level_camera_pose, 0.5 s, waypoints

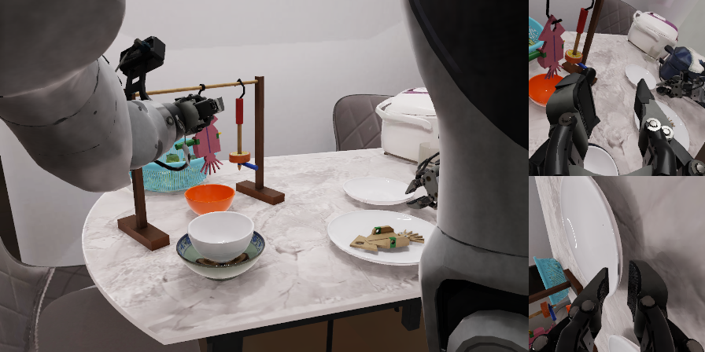R 346 374 948, -37 60 71, 39 79 -46, 18. L -92 124 707, 36 -1 93, 85 -39 -34, 34. Camera 407, 0 32 95, 100 0 0
R587593487463560571539579454018 L477531427536499593585461466034

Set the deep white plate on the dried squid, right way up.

R585595490463560571539579454015 L477531427536500593586461467034
